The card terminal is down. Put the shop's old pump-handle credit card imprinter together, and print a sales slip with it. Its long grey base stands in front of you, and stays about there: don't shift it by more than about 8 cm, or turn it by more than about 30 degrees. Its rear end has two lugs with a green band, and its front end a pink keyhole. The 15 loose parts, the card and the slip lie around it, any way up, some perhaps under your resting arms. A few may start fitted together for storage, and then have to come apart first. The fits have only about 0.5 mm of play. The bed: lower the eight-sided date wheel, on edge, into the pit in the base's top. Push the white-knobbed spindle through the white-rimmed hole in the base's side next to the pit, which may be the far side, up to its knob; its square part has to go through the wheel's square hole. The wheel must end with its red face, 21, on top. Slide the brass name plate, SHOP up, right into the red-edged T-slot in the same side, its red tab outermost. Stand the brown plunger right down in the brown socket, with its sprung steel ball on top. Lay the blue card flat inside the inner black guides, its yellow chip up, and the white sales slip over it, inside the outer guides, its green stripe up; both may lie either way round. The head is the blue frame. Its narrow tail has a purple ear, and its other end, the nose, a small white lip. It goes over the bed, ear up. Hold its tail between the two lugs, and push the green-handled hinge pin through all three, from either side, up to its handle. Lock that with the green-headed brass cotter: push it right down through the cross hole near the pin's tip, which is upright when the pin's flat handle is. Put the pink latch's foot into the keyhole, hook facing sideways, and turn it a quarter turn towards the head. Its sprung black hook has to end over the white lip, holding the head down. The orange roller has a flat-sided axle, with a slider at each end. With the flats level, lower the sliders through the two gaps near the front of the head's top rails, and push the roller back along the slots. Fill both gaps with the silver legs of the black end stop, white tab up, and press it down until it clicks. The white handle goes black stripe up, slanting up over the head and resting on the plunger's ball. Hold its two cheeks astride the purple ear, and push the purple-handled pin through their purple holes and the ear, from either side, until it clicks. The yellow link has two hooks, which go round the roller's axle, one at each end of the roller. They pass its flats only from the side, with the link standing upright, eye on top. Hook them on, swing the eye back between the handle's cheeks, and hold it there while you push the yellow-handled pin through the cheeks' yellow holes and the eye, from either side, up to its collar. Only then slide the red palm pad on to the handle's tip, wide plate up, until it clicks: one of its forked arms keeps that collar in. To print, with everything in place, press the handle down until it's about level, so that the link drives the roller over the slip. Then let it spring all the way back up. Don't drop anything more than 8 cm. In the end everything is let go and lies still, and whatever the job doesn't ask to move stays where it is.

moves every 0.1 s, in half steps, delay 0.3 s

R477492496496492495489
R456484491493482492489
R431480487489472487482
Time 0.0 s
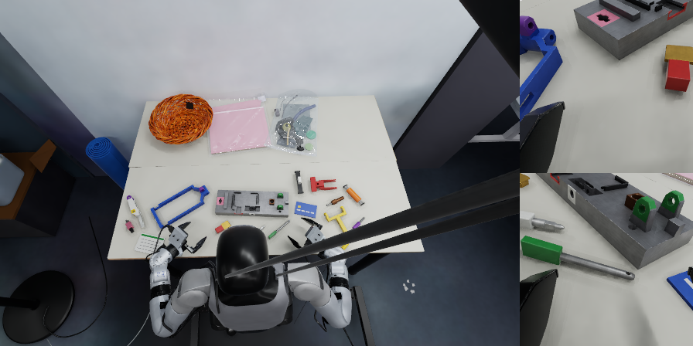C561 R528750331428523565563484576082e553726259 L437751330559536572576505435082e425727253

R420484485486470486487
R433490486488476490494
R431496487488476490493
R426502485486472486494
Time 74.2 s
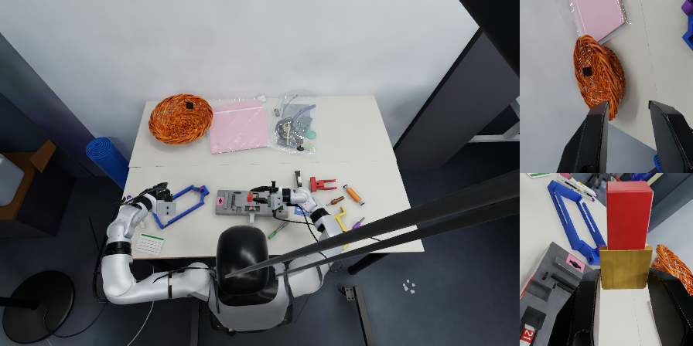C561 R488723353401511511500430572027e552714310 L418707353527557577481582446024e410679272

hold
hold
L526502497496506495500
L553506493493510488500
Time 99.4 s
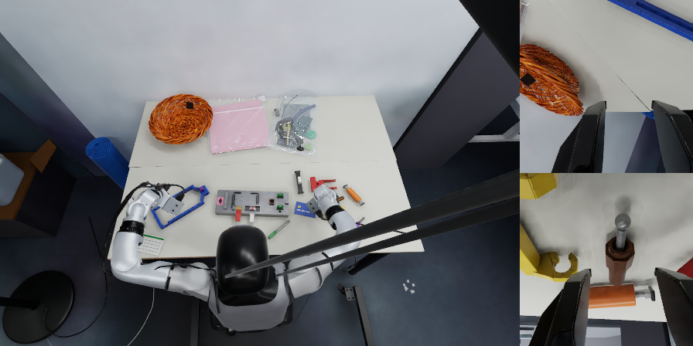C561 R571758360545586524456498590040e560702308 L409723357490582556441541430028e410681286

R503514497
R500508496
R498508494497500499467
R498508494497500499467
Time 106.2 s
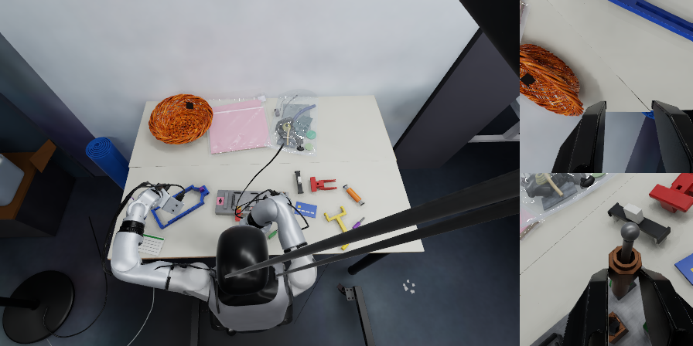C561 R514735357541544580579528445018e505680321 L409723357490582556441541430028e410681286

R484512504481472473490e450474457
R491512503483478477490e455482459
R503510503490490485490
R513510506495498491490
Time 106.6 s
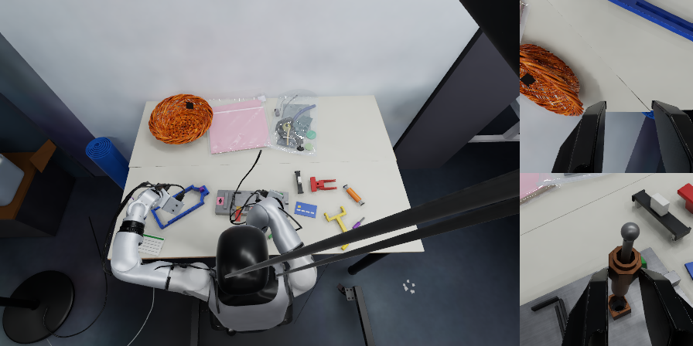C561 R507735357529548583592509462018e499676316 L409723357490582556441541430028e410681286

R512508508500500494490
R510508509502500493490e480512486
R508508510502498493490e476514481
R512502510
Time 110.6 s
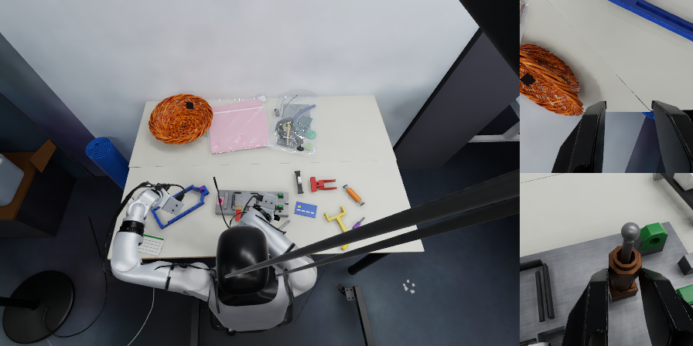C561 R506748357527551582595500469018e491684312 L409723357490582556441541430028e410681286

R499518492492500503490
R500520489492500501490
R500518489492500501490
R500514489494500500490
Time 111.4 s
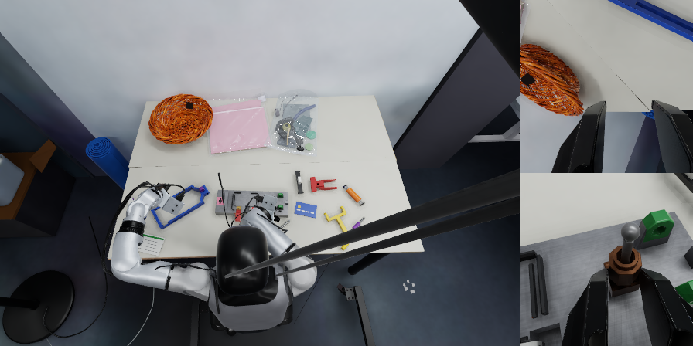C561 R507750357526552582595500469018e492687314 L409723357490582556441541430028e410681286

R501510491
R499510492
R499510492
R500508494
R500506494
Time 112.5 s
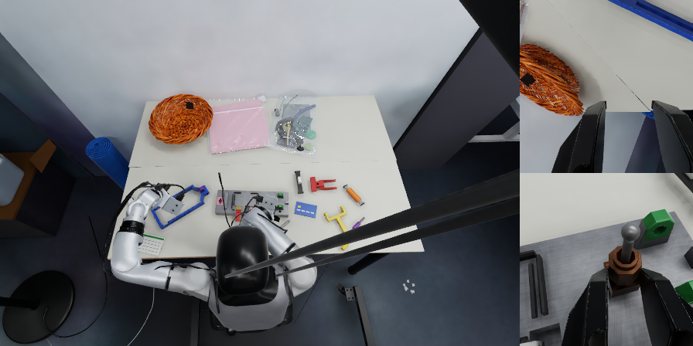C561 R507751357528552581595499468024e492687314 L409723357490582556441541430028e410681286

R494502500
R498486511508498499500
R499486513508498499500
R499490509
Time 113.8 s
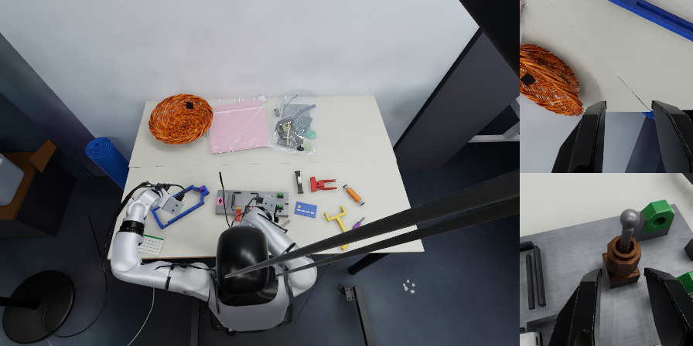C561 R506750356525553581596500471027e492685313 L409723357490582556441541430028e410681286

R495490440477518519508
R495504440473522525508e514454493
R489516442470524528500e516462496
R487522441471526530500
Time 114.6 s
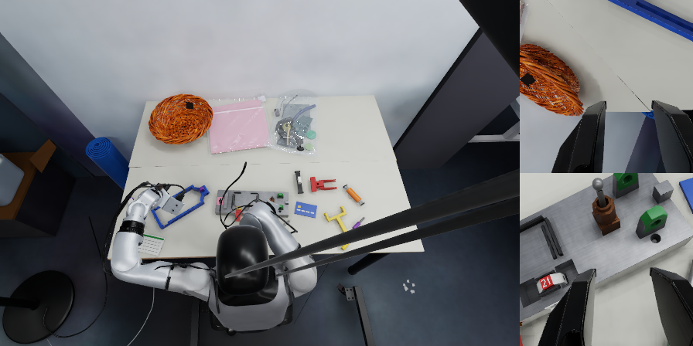C561 R502743340526574562584515448034e497669312 L409723357490582556441541430028e410681286

R467508446475528531508
R464506447475528531505
R460504449477528530500
R457500452478530532500
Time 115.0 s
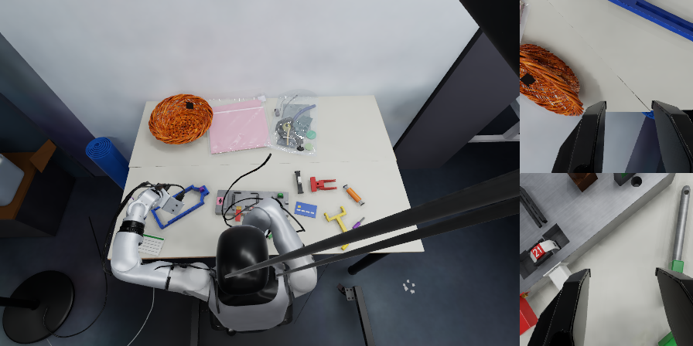C561 R500744333522585549572519434043e501666313 L409723357490582556441541430028e410681286

R456498455479530531500
R452494458479530531500
R452490462479532531500
R451488465479532531500
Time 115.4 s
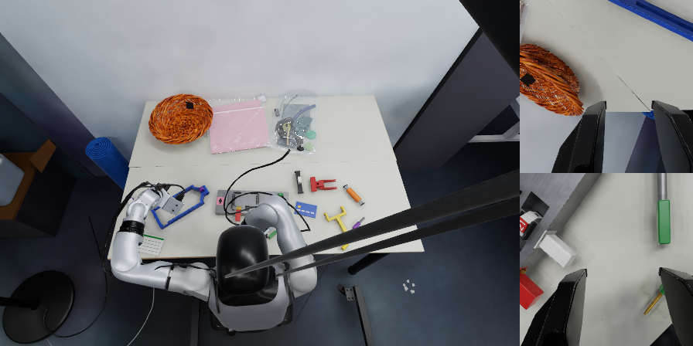C561 R495744326516593534555521419045e505664314 L409723357490582556441541430028e410681286

R450486467481534530508
R448484470481534530508
R448482474483534530500e521500509
R449480478483534530500
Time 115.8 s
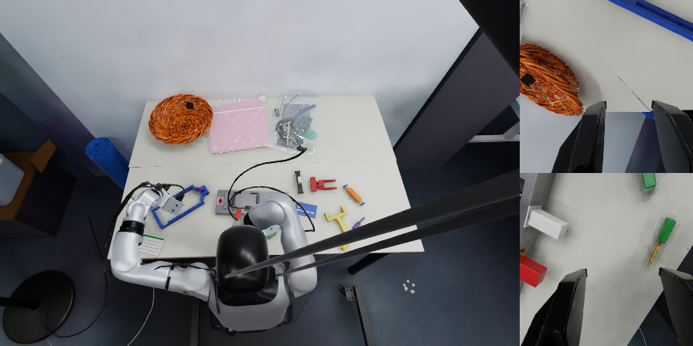C561 R489742321507597522534519408049e508662314 L409723357490582556441541430028e410681286

R451478482483536528505
R450474486483536528505
R450474491483536528500
R453474494484538527500
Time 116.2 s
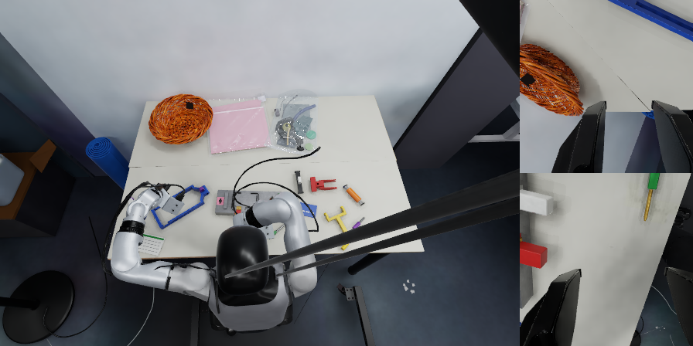C561 R483739319496599514510514401055e512662315 L409723357490582556441541430028e410681286

R454474498484538527500
R458472501484540525500
R460472508486540525500
R463472509485540523500
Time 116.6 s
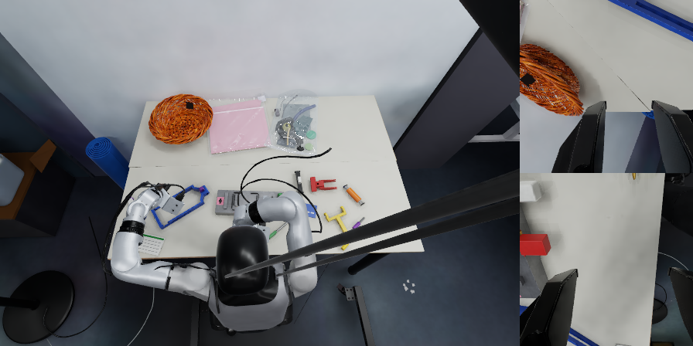C561 R477736318486599507486505401057e515661315 L409723357490582556441541430028e410681286

R465474515485540523508
R468474518484542521508e519510510
R472474521486542520500
R472472521486542520500
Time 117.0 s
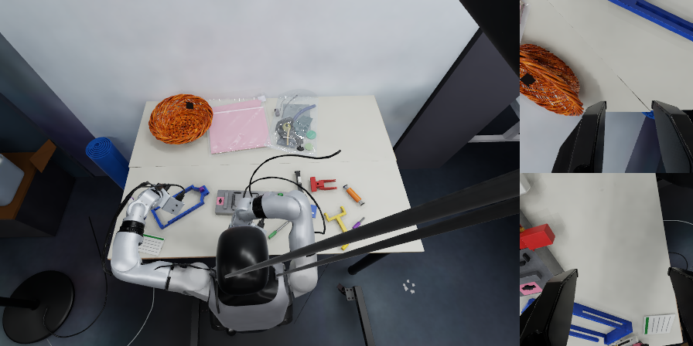C561 R473732322476597504459494409062e518661316 L409723357490582556441541430028e410681286

R474474516490532519505
R482482515490526514505
R483484513492522514500
R483484513492520514500
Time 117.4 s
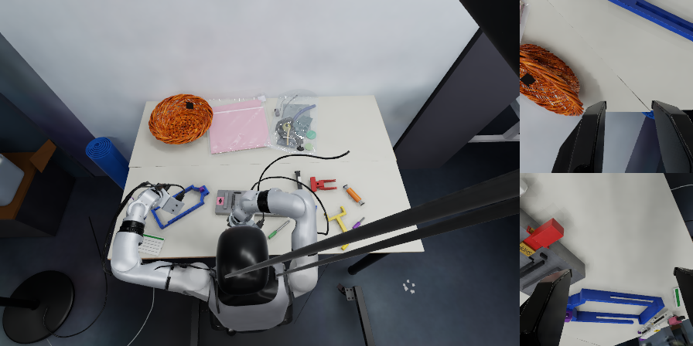C561 R472729326470595504440485422067e521662317 L409723357490582556441541430028e410681286

R485486510495516510500
R485488506496508508500
R485490501498502507500
R484490497500500506500
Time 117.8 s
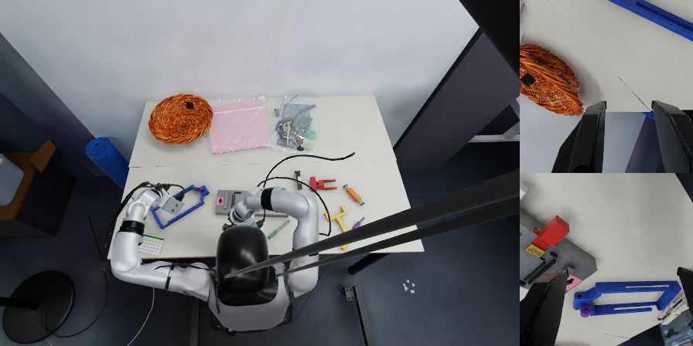C561 R472728328468595504433480429068e522662317 L409723357490582556441541430028e410681286

R486492497500500506500
R486490497500500506500
R487492494
R490494497
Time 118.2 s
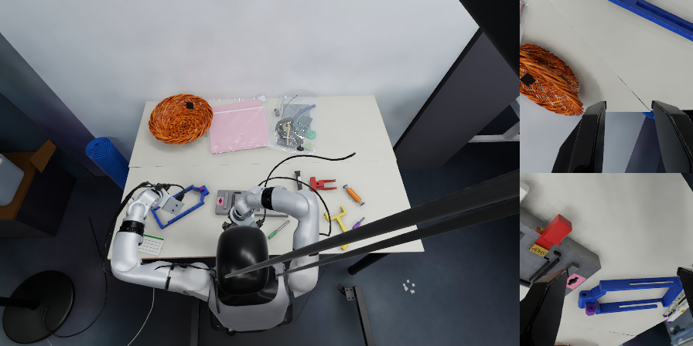C561 R472728328468594505431480430068e522662317 L409723357490582556441541430028e410681286

R496498500
R497500499
hold
R500494513495514504500
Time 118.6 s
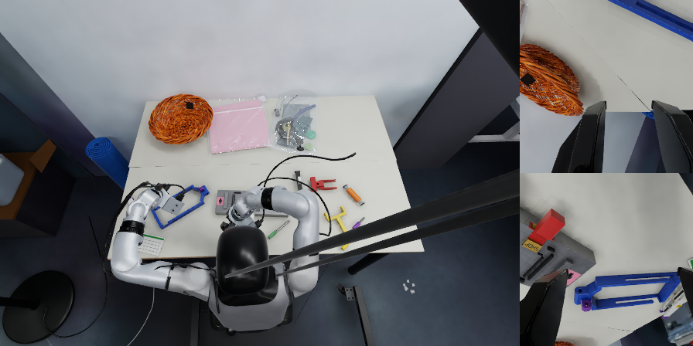C561 R470727328465594505432478430068e522662317 L409723357490582556441541430028e410681286

R503490525490530508500
R509490535486542509500
R513494540486544507500
R517494541486544507500
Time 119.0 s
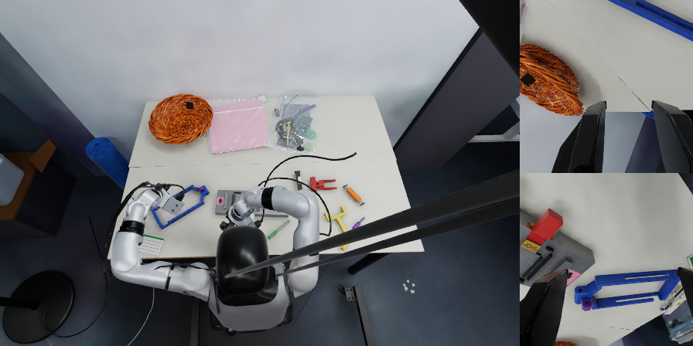C561 R470726330463593505426474438068e524662318 L409723357490582556441541430028e410681286

R519494540486544507500
R523496538486544507507
R525500540485544506507
R530502540485544506505e530516506
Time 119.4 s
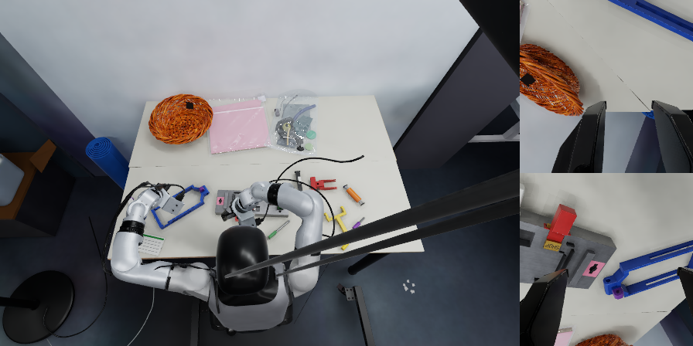C561 R473725336460592507415466459068e527663318 L409723357490582556441541430028e410681286

R534502539485542506500e530518506
R533500537486542507500
R531500533485540506500
R540506532484542504500
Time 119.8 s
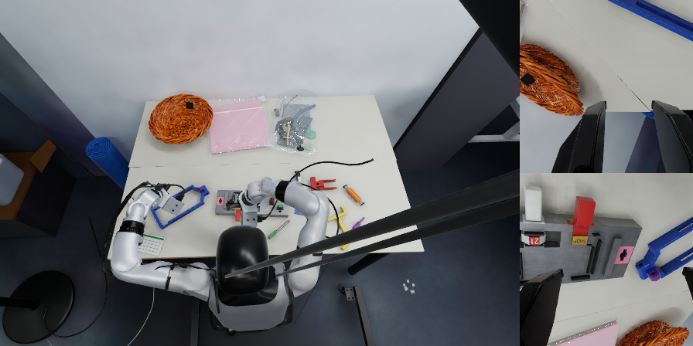C561 R478726342460591509409461487076e531665319 L409723357490582556441541430028e410681286

R543508531484542504500
R545510530482542504500
R546512528482542504500
R550512526482542504500
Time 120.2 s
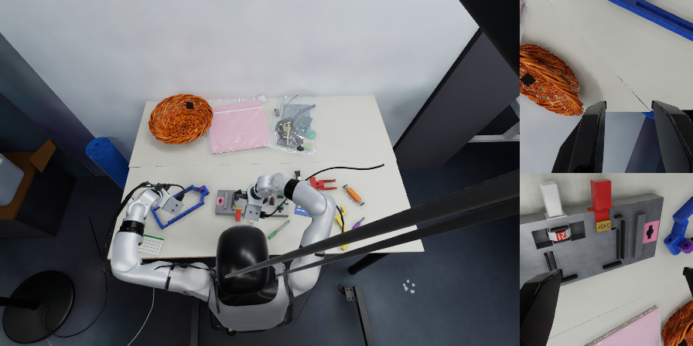C561 R485726348459591511410458513076e536668319 L409723357490582556441541430028e410681286

R551514524482542504500
R553516521482542504500
R554516520482542504500
R558516517482542504500e531520493
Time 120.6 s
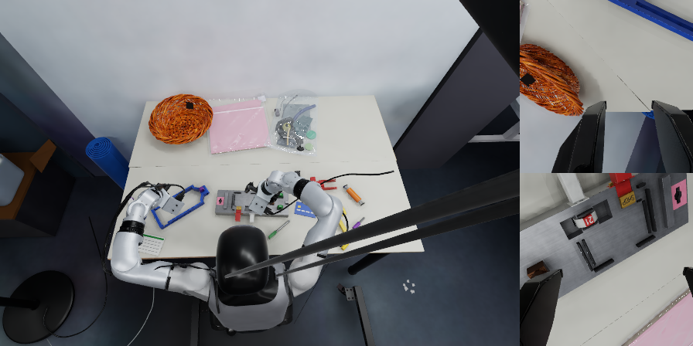C561 R495729353460591512420459544076e542670318 L409723357490582556441541430028e410681286

R559518515481540505500e531522493
R555514512482540504500
R551512511483538506500
R556516507481540507500
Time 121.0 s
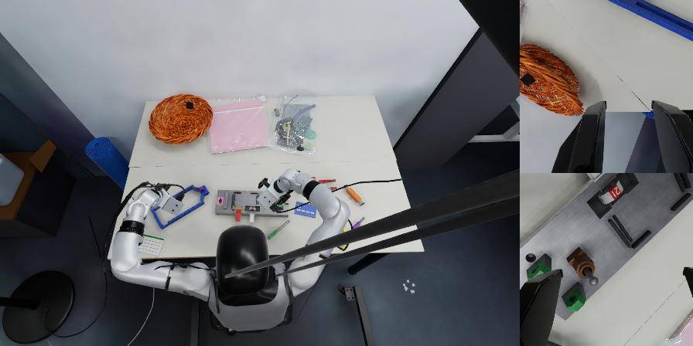C561 R505733355461591511434464566076e546673317 L409723357490582556441541430028e410681286

R560520506481540507500
R561518503481540507500
R559520499481538507500
R561520497481538507500
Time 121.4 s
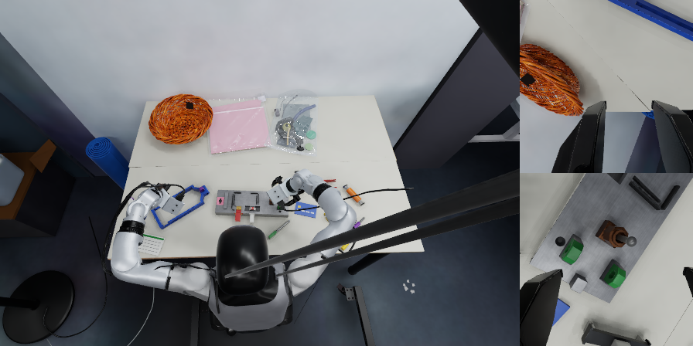C561 R515736357460591511454470584076e551676315 L409723357490582556441541430028e410681286

R560520495482540509500
R562520494482540509500
R559520493480540510500
R559520491483540511500
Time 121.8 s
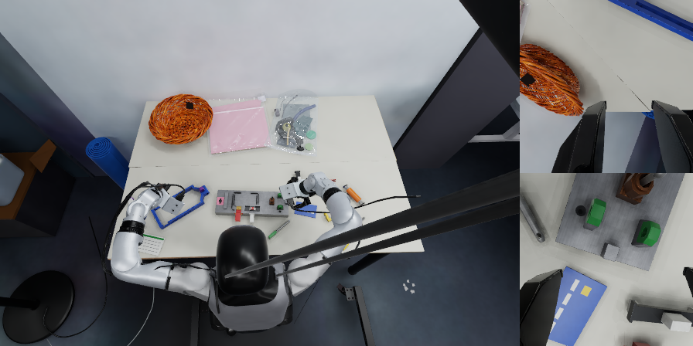C561 R527740356459591510477479595076e555678312 L409723357490582556441541430028e410681286

R554520491485536512500e522524483
R538514492490526508500
R525508499494520507500
R520506501496516508500
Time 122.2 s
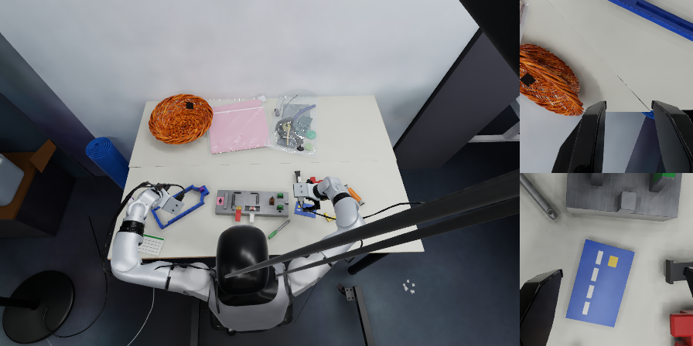C561 R538745353456589510503490599076e558681310 L409723357490582556441541430028e410681286

R525512497494518507500
R521508499496514506500
R513502500498508505500
R511504500500506504500
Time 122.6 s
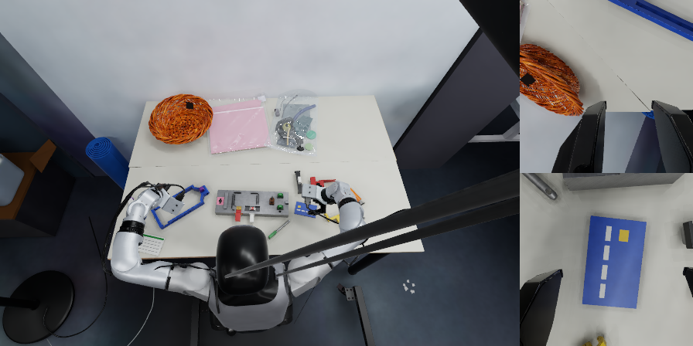C561 R543748352455588511515495599076e560684309 L409723357490582556441541430028e410681286

R508506499500506504500
R510508498499508503500
R508508499497508503500
R508508499499508503500
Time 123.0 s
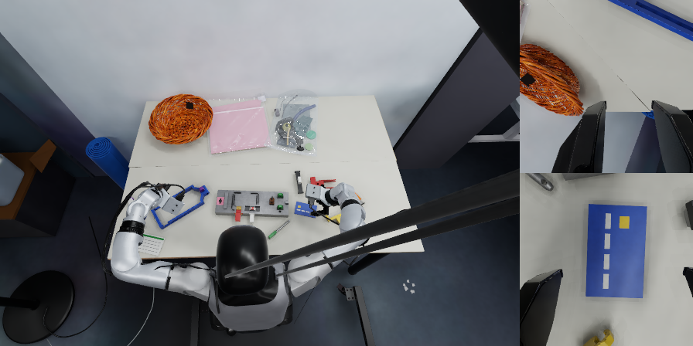C561 R545749352453588512520498598076e561686308 L409723357490582556441541430028e410681286

R506504500
hold
hold
hold
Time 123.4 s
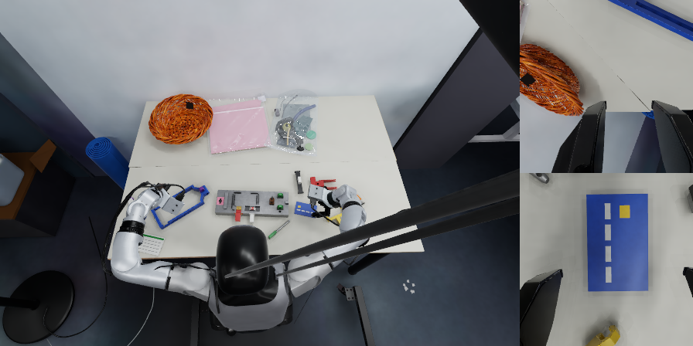C561 R547750352453587512524499597076e561687308 L409723357490582556441541430028e410681286

hold
R492518501
R486532503499498503500
R484532504
R488522509
R490520508
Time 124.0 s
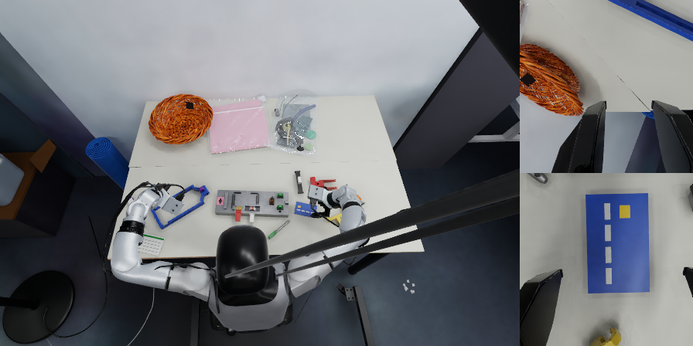C561 R545753351452587511524501597076e560688309 L409723357490582556441541430028e410681286

R491520505
R496512506
R496508506
R495512504
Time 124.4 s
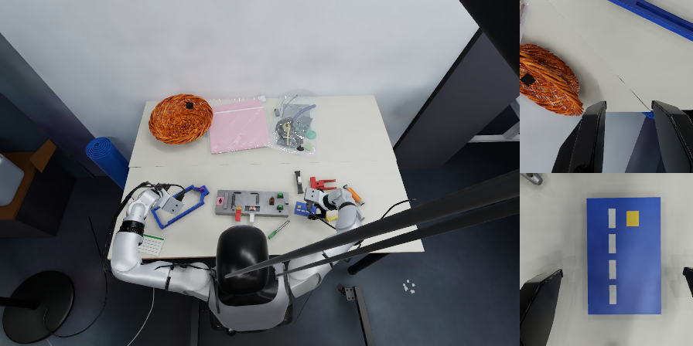C561 R543758352451587511524501597076e559691311 L409723357490582556441541430028e410681286

R492514503
R492514503
R495510504
R499506503
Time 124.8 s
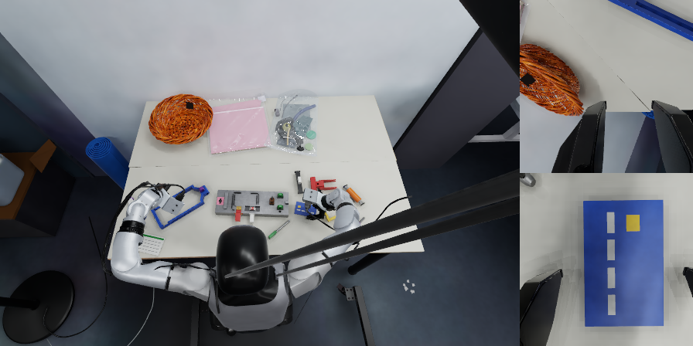C561 R542760352451587512524500597076e558693312 L409723357490582556441541430028e410681286

hold
hold
hold
R500500500500500500464
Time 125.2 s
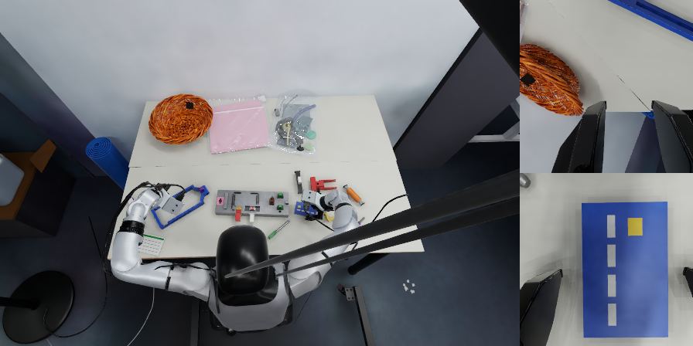C561 R542761352451587512524500597076e558694312 L409723357490582556441541430028e410681286

R500500500500500500464
R500500500500500500478
R500500500500500500488
R500500500500500500488
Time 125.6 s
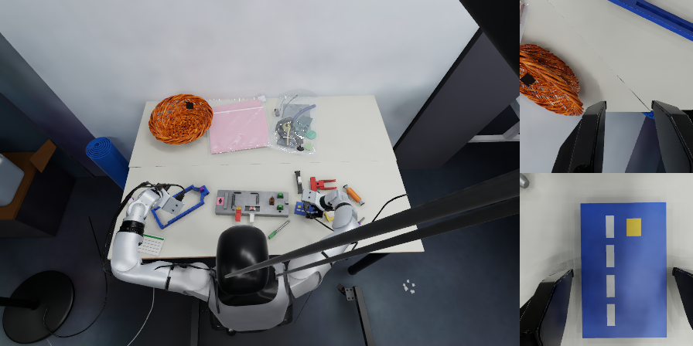C561 R542761353451587512524500597053e558694312 L409723357490582556441541430028e410681286

R502500499500500500488
hold
hold
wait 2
R498476501
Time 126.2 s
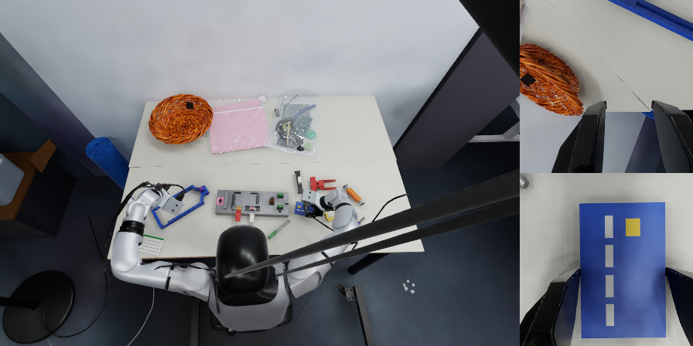C561 R542761353451587512524500597053e558692312 L409723357490582556441541430028e410681286

R496452500
R474428499497496499490
R453422494496494500490
R430422494495492498490
R417426494495490498490
R404434499495490498490
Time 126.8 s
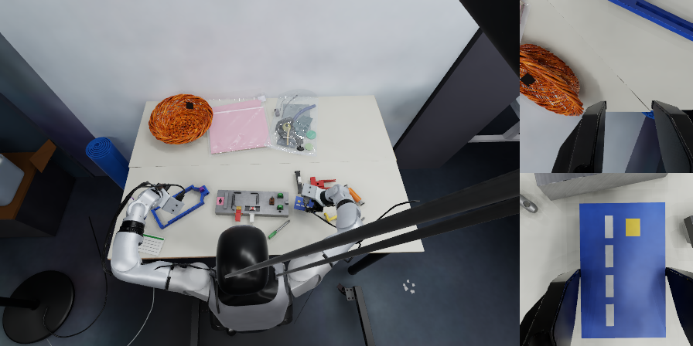C561 R538748355451586515524497597053e559685310 L409723357490582556441541430028e410681286

R397438504496490500490
R398456506496490501490
R409470508498492501490
R416478510501494502490e465502528
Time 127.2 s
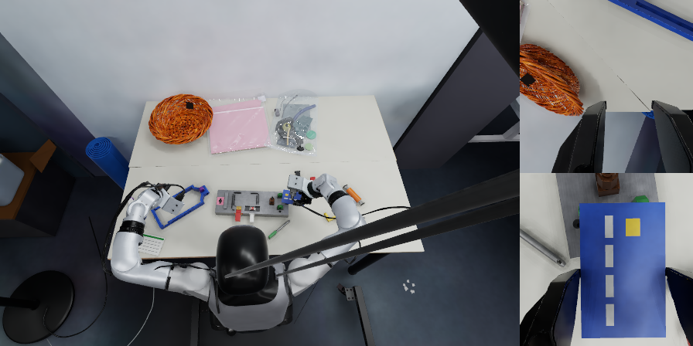C561 R520734356451587509517499599053e554677312 L409723357490582556441541430028e410681286

R443480508e479504518
R443488513505496502490
R433500514504492500490
R416506514503492501490
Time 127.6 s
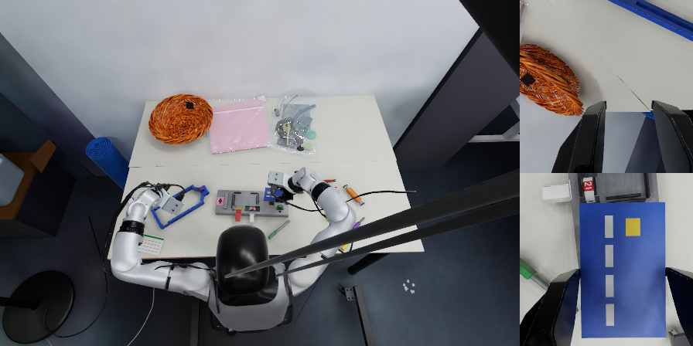C561 R508732357450586506514501599053e548676317 L409723357490582556441541430028e410681286

R445500512
R449510512503498501490
R443522513503496501490
R430528513503494501490
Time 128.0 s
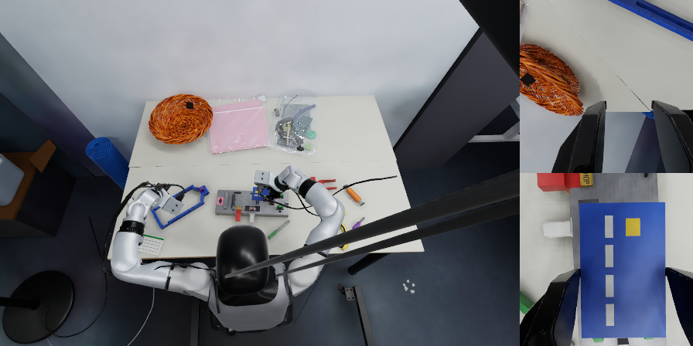C561 R497734358450587505510500600053e541678321 L409723357490582556441541430028e410681286

R454512515505498502490
R464512513506498504490
R470518511
R467522508503496503490
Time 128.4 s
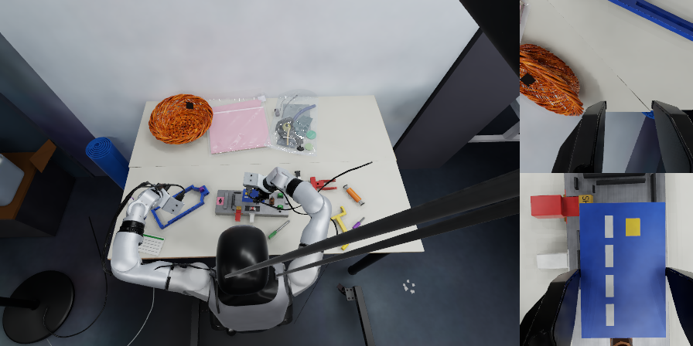C561 R488740360451587504508500600053e534682325 L409723357490582556441541430028e410681286

R472514510
R478508510
R486508507
R489508506
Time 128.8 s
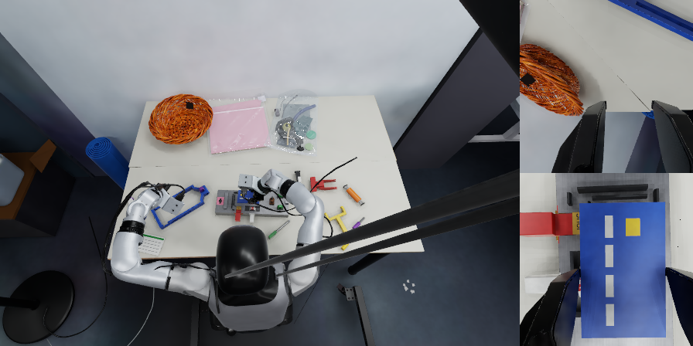C561 R483745360450586503507501600053e530686326 L409723357490582556441541430028e410681286

R491508503
R491508503
R491508503504496500490
R491504505
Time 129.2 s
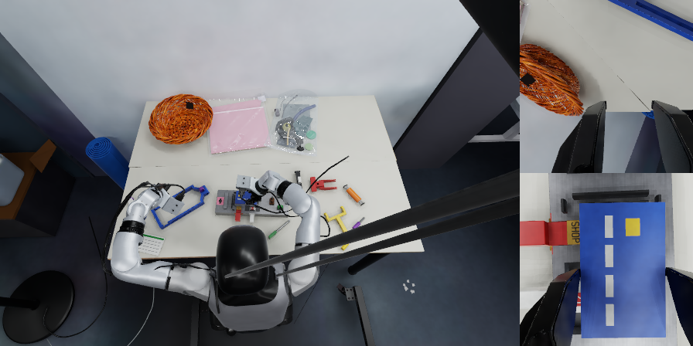C561 R482748361449586503508501600053e528688326 L409723357490582556441541430028e410681286

R493500505
R497496503
R496496501
R496496501
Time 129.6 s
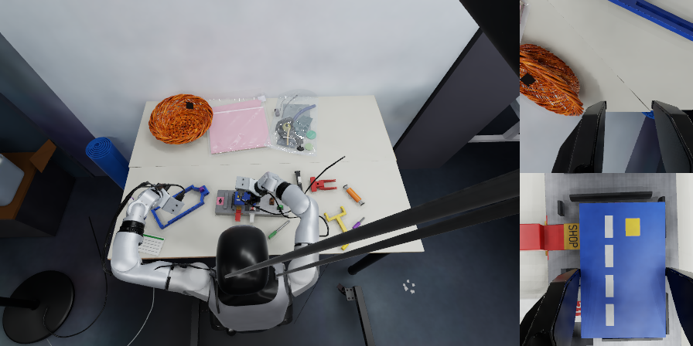C561 R481749361449586503507500600053e528690326 L409723357490582556441541430028e410681286

R496496501
R496496501
R496496501
R496496501
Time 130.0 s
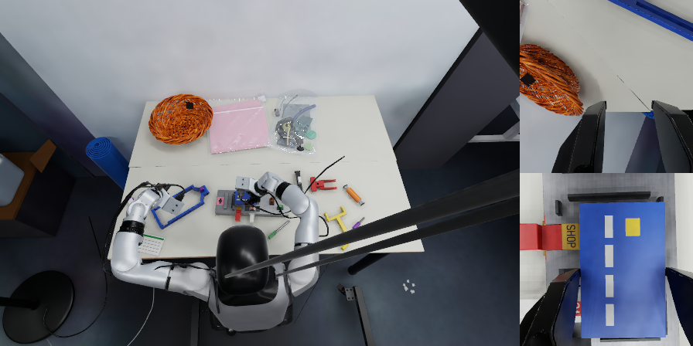C561 R481749361449586503507500600053e528690326 L409723357490582556441541430028e410681286

R498496501
hold
hold
hold
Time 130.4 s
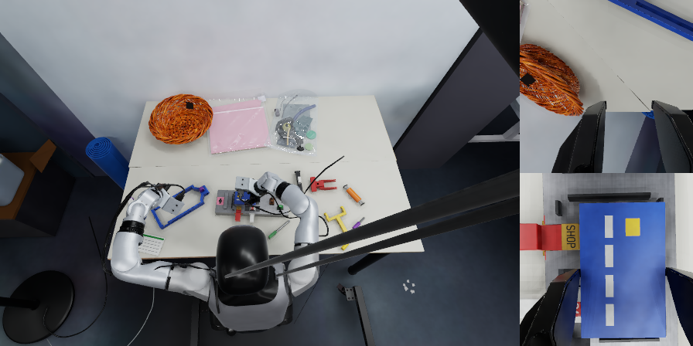C561 R481749361449586504506499600053e527690326 L409723357490582556441541430028e410681286

hold
R501504502
R501512502499500498490
R503512503
R504516500
R506518500497500497490
R504520500
R504518500
